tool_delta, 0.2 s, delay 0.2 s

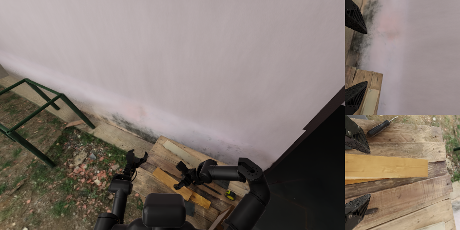R 54 1145 450, -44 86 24, 58 7 81, 85. L -236 1078 669, 16 28 95, 98 1 -17, 95. Camera 1232, 1 71 70, 100 -2 0

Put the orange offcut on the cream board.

R497493509500500500499
